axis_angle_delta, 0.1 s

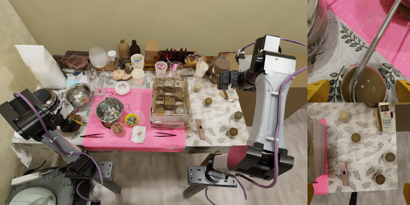R 271 -313 310, 45 1 -89, 0 -100 -1, 93. L 238 395 28, 47 -48 -74, -71 -70 1, 69. Camera -171 -28 840, 55 3 -84, 5 -100 0

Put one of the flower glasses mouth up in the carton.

right position: 0.0 0.0 0.0; gripper: 9.0
left position: 0.1 -0.1 0.0; rotation: -0.98 -0.10 0.17 0.1; gripper: 6.4
